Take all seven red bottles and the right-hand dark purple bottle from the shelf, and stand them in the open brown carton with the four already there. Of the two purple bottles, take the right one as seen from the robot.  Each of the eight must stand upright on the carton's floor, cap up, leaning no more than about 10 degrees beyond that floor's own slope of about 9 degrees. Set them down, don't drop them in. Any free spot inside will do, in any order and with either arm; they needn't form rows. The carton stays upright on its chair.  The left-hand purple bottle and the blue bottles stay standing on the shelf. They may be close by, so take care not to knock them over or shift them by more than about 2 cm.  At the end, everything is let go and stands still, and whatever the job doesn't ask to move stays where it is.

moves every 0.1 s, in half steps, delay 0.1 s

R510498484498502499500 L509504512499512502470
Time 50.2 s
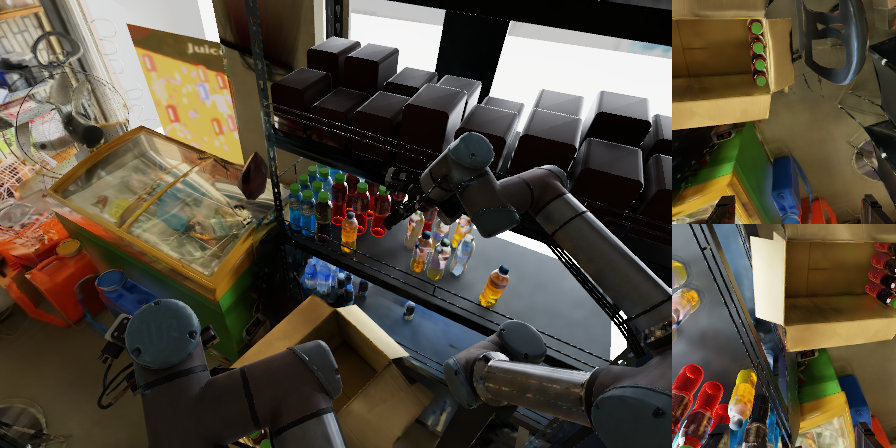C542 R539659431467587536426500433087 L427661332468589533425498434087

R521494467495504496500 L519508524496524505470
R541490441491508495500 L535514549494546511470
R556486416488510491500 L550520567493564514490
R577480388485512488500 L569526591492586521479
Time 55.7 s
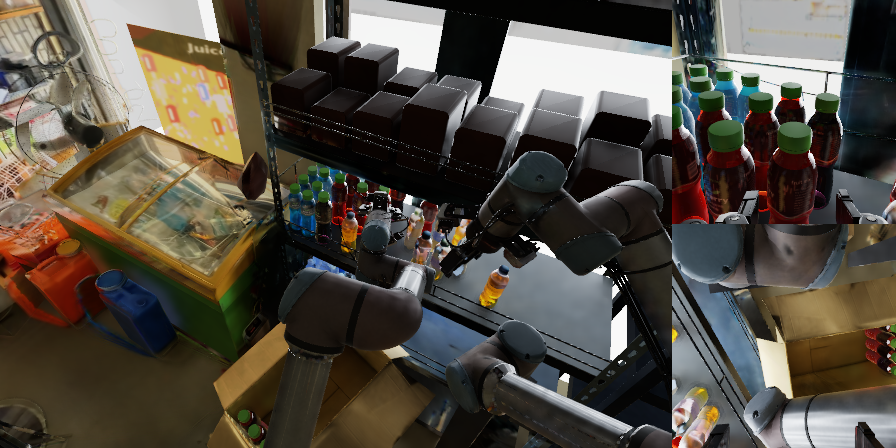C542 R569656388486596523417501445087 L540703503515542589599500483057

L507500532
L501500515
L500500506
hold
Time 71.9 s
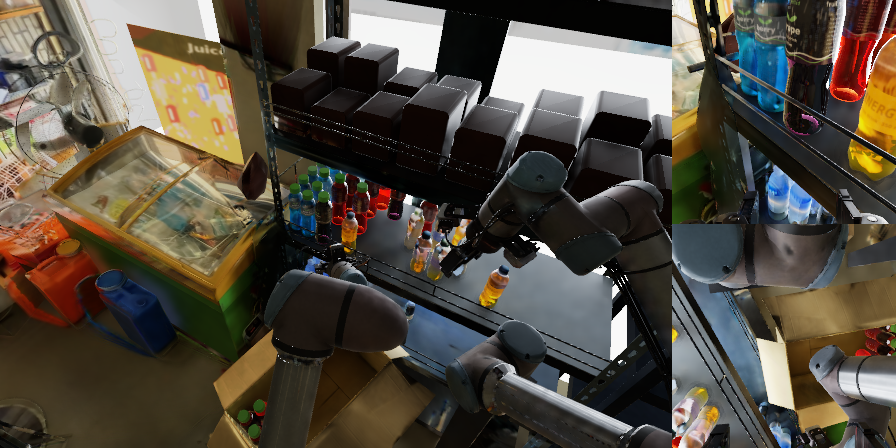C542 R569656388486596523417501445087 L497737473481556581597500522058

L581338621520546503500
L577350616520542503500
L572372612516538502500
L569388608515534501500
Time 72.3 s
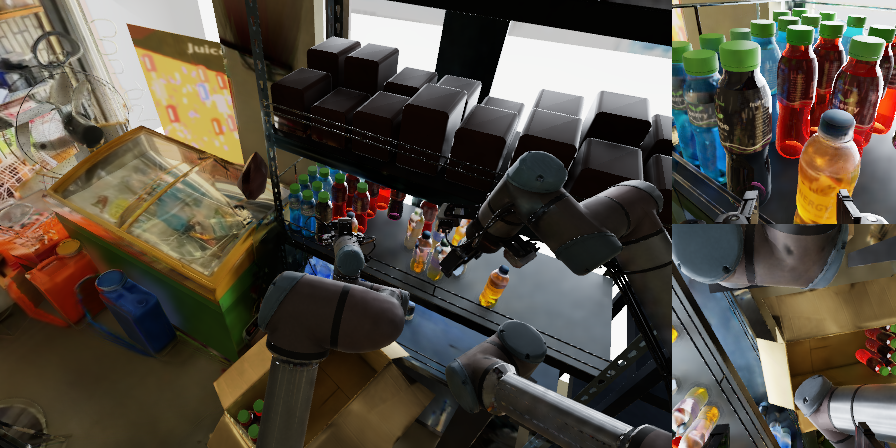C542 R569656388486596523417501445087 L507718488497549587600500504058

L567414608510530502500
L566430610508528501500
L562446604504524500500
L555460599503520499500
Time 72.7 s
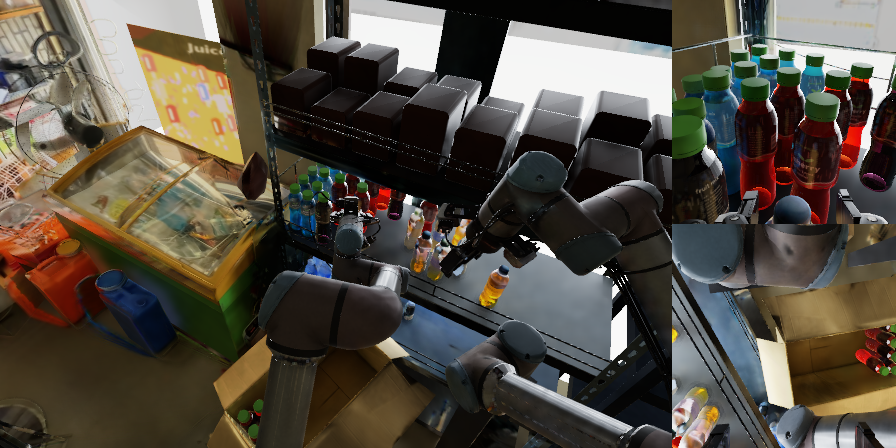C542 R569656388486596523417501445087 L515708501508545589600500491058

L540474572502514501500
L524486549500508500500
L513494528
L505498515
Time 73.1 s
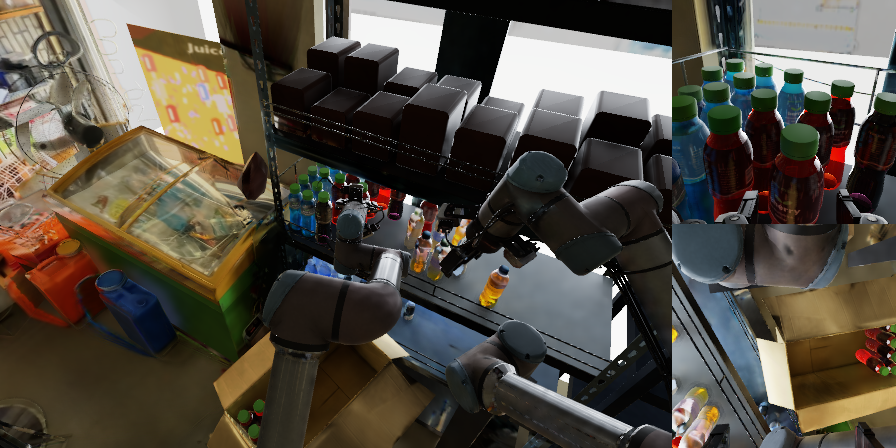C542 R569656388486596523417501445087 L520704509513544589599500486058

L502502507
L499502504
hold
hold
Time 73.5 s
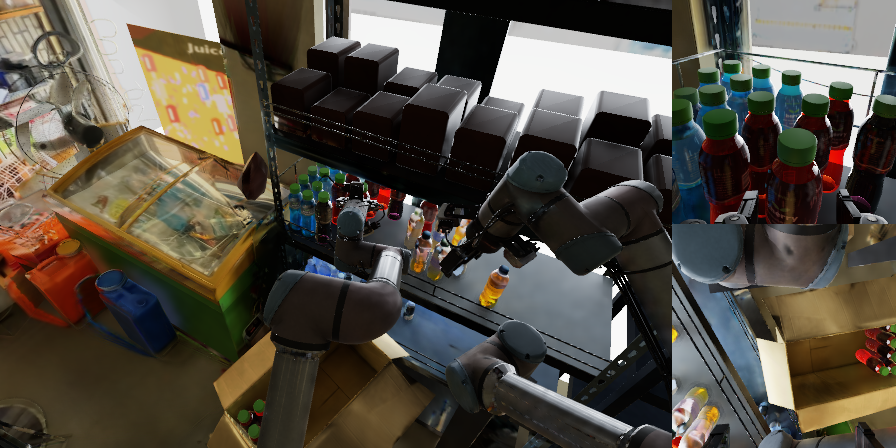C542 R569656388486596523417501445087 L520704510513545589599500485058

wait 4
L509492516
L515484533500502500500
L521490563
L525496588
L524512603
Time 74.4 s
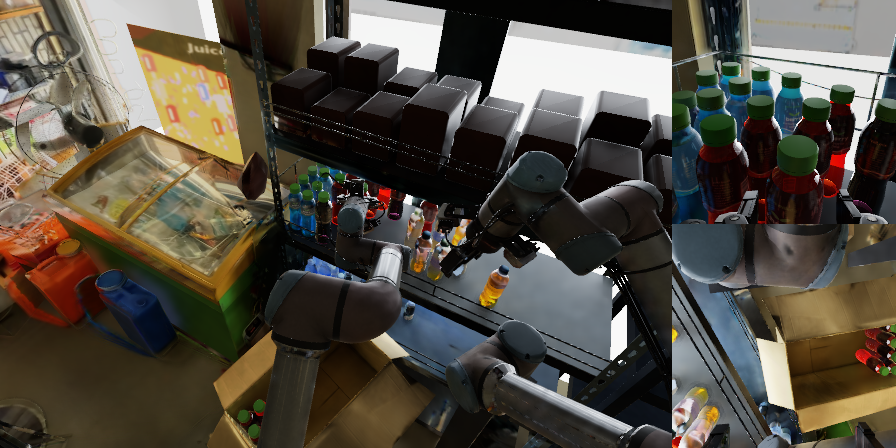C542 R569656388486596523417501445087 L522703515513545588599500485058

L523522611
L518526596501502503500
L513524581502504507500
L510518555502504507460
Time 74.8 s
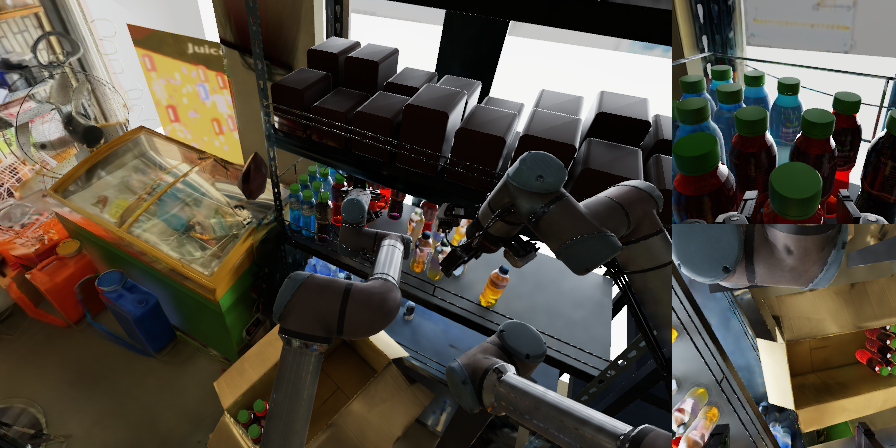C542 R569656388486596523417501445087 L524706527514545588599501484058

L507512534500502504460
L504506518500502504460
L503504510
L500502504500500500460
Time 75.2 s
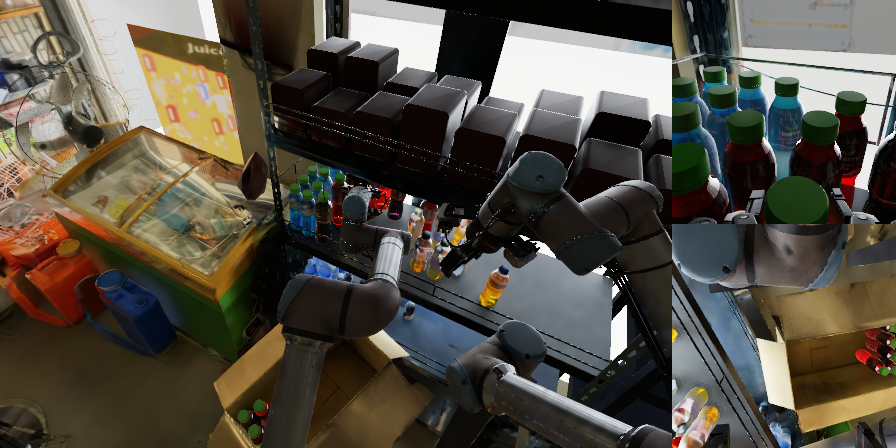C542 R569656388486596523417501445087 L525707531514545588599503483041

L501502503500500500460
L500502500500500500460
L500502500500500500460
hold
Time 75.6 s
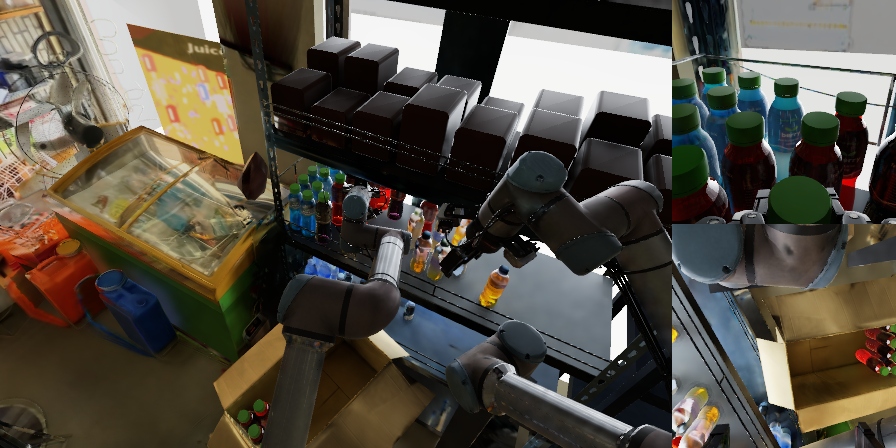C542 R569656388486596523417501445087 L525707532514544589598503483041

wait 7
L502484494
L503468486500502500490
L512462462
L522458440500504500490
L537462405
L549470377
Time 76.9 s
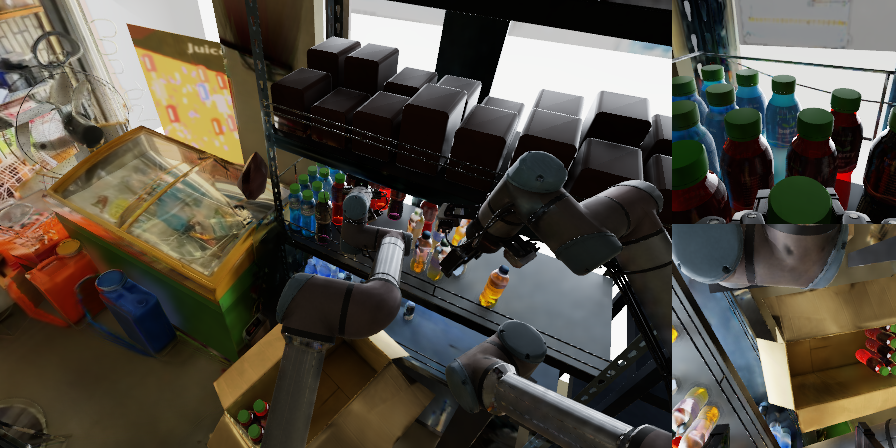C542 R569656388486596523417501445087 L526705527515546588598503482041

L549482360504504500490
L547490349505504498490
L531486347505506498490
L517482349503506499490
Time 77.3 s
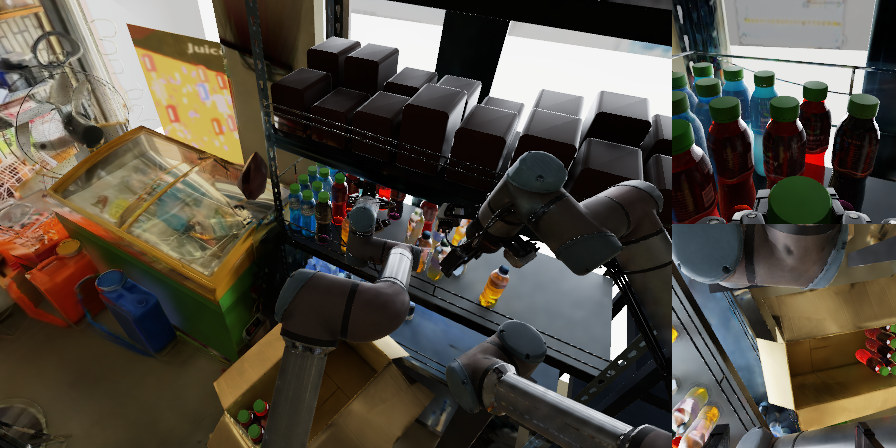C542 R569656388486596523417501445087 L532705510516545588598503480041

L505466365503508499490
L498450384503508499490
L496416413503510499490
L495386438505510498490
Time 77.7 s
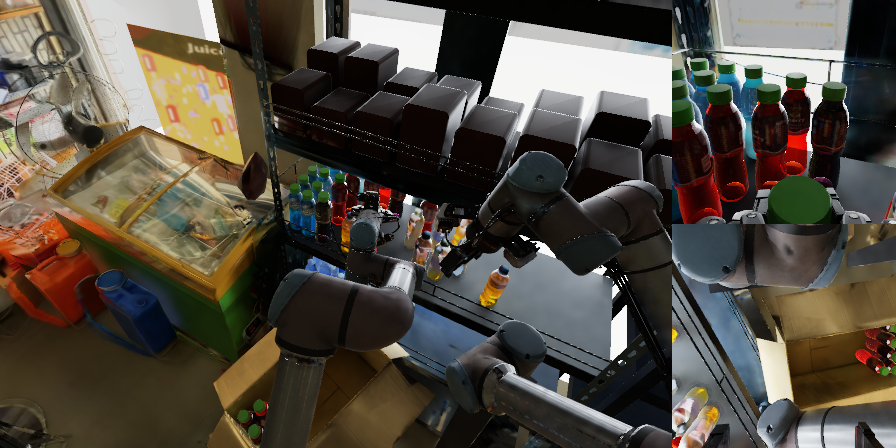C542 R569656388486596523417501445087 L533703495519545587597503477041

L486366452505508498490
L477358459503506497490
L454370447500496496490
L435388433495490496490
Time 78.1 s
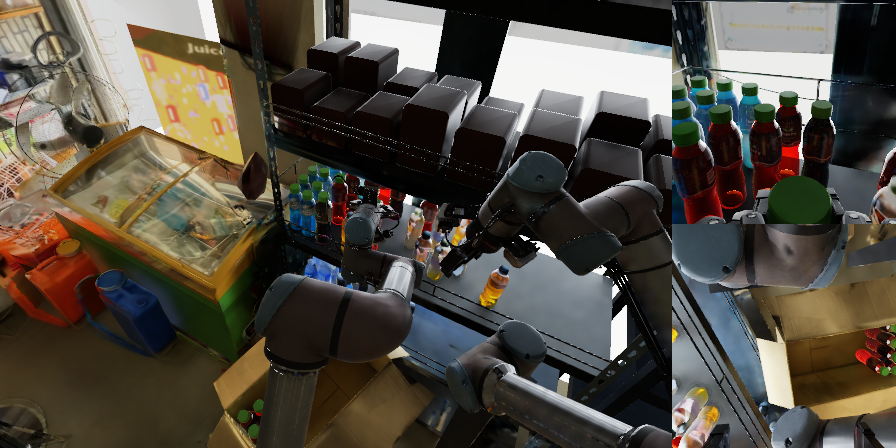C542 R569656388486596523417501445087 L531689489522544587597502474041

L413420419495480496490
L395450408497472497490
L383490400499462497490
L377522395501454498490
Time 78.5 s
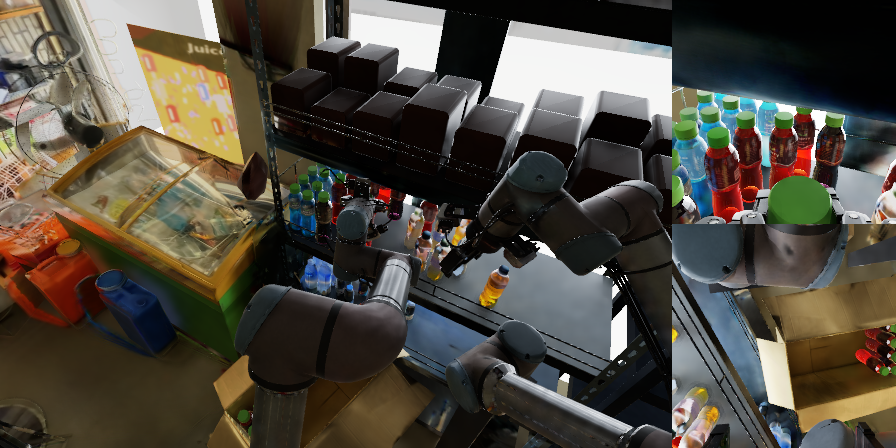C542 R569656388486596523417501445087 L520682479515546587599501483041

L374554392503446499490
L372580389503440499490
L377606389504434500490
L379624389504428501490
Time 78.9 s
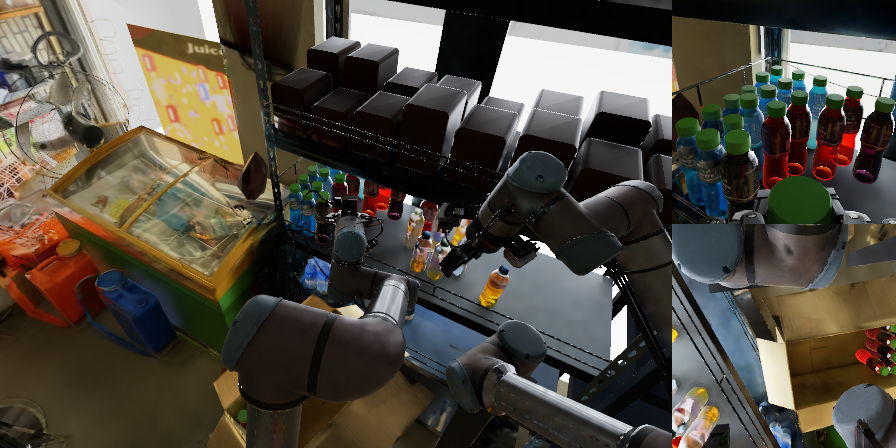C542 R569656388486596523417501445087 L505690467495547588600501506041

L383638389504426501490
L385648390504426501490
L389656389502426501490
L392658388502428501490
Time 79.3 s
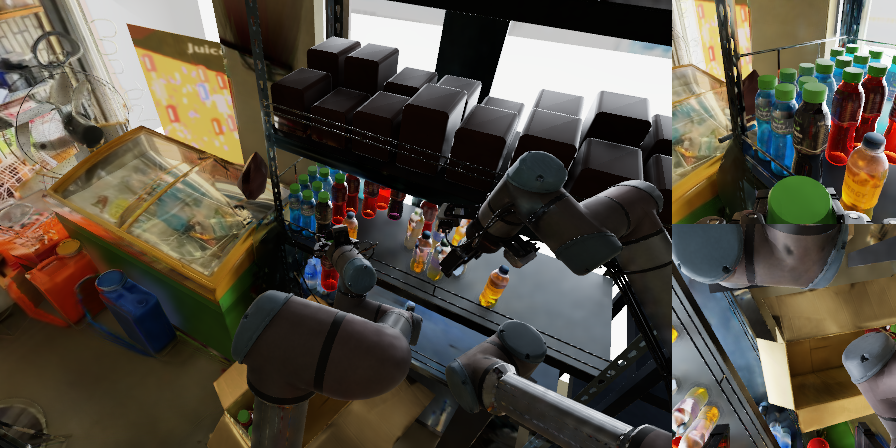C542 R569656388486596523417501445087 L491708454468546583593501536041

L397660387502428501490
L401660387504430501490
L406662385504430501490
L411666384504432501490
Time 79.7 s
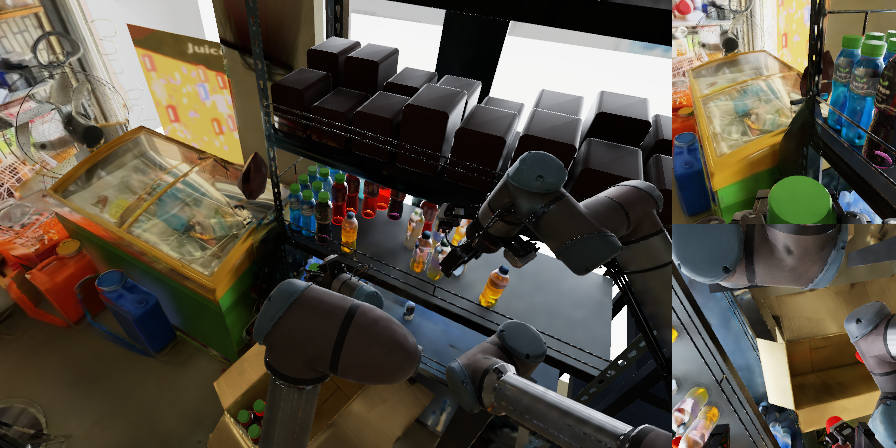C542 R569656388486596523417501445087 L479729440445546569579501562041

L415668384504434501490
L419668385502436501490
L423668384502438501490
L427668386502438501490
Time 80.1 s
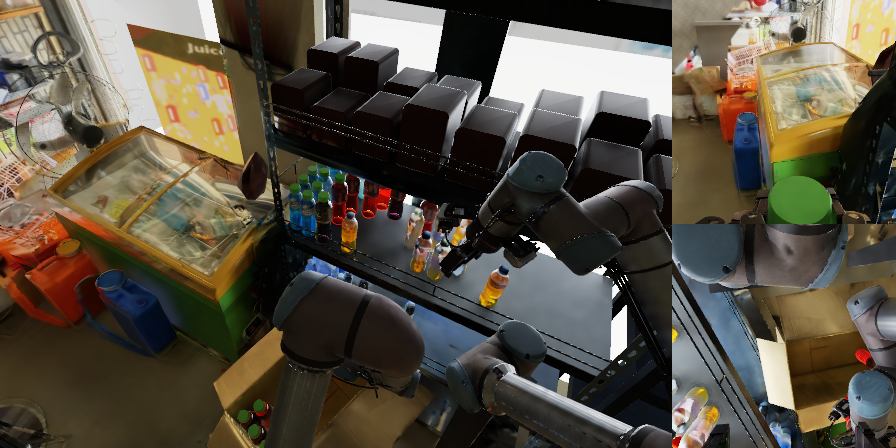C542 R569656388486596523417501445087 L468750426428546552559501581041

L436660391502442501490
L442650398501446503490
L452628410501454503490
L460608423501460503490
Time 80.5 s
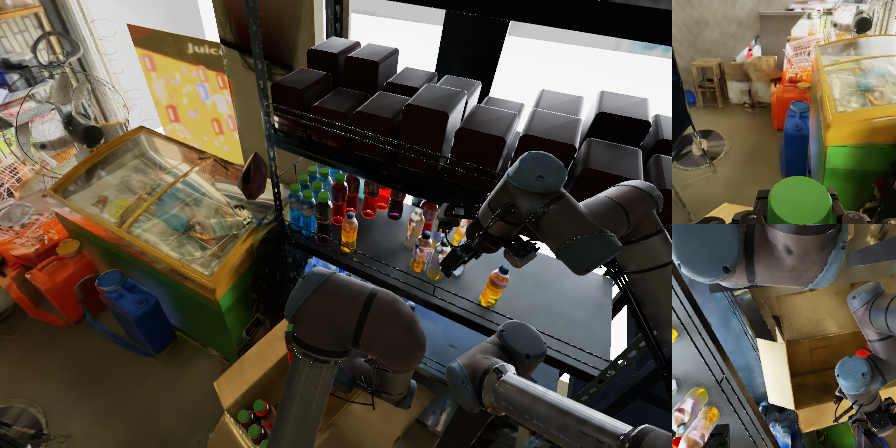C542 R569656388486596523417501445087 L461769413418546533538501593041

L474574448502472501490
L484546469502482501490
L491524484502490501490
L496510494
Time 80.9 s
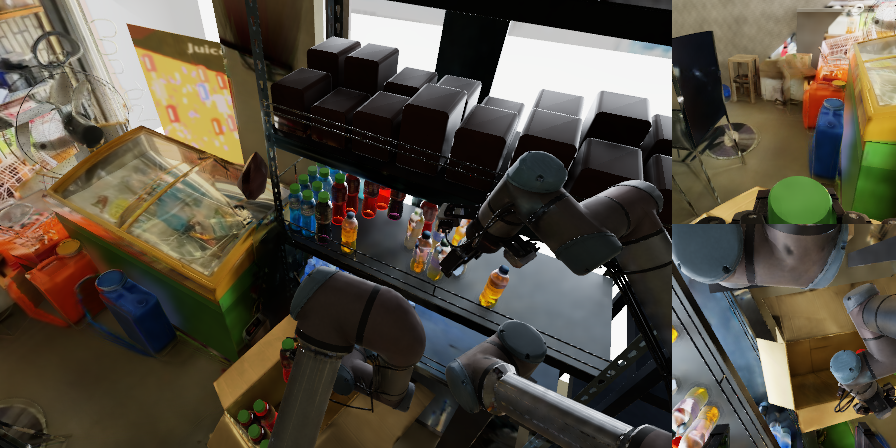C542 R569656388486596523417501445087 L457778407414545524527501596041

hold
hold
L501498503
L501496503
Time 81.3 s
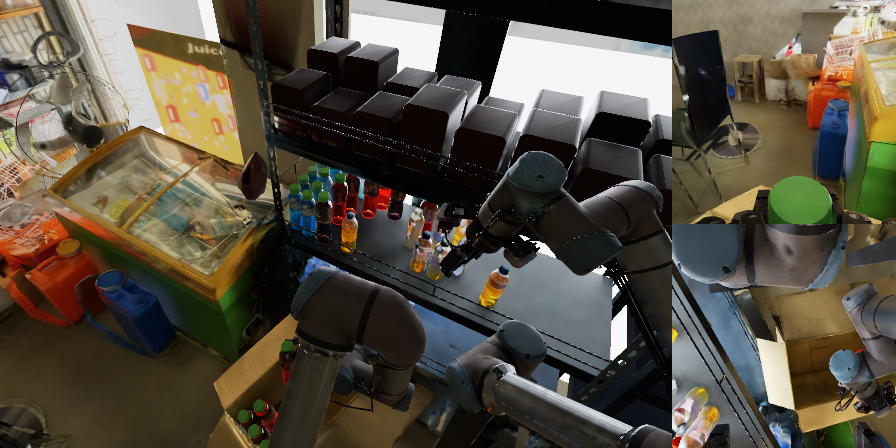C542 R569656388486596523417501445087 L457779406414545523526501597041

L501496503
L501498503
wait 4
L495516490500496500490
L491534478500490500490
L480566456500478500490
L472596437500466500490
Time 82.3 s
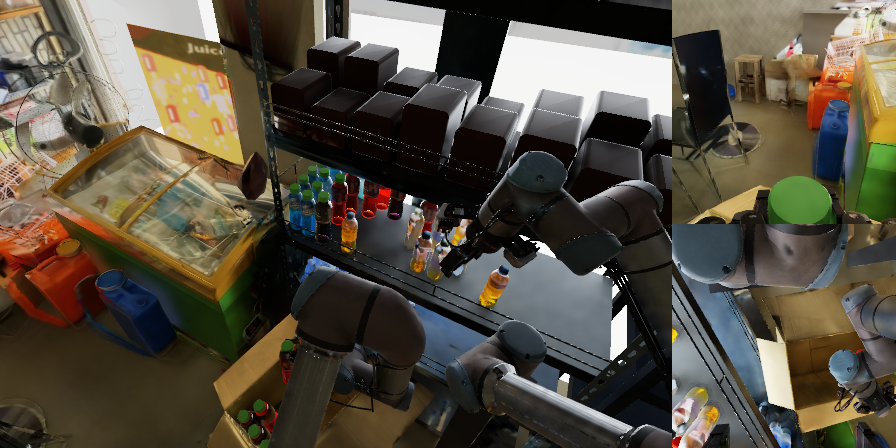C542 R569656388486596523417501445087 L457780405413545521524500597041

L463626414500454500490
L458648399500446500490
L458658393500442500490
L458660393501440498490
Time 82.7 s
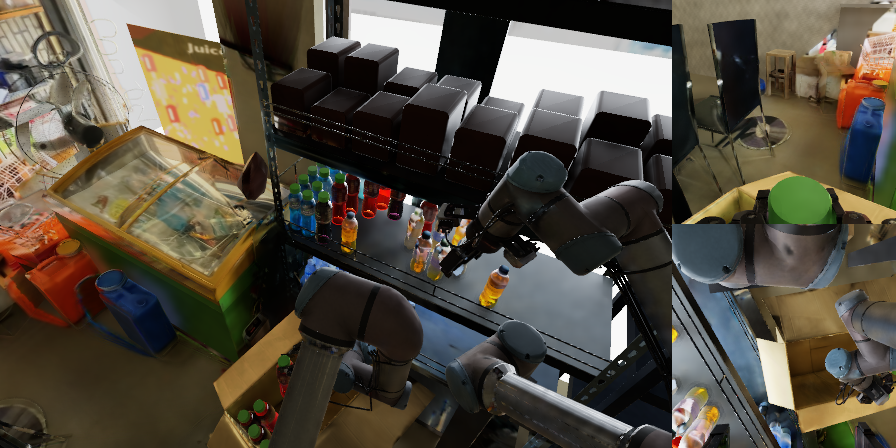C542 R569656388486596523417501445087 L453795396411546505506500600041

L463654399500442494490
L465650404503442491490
L469646410503446486490
L469646416504446484490
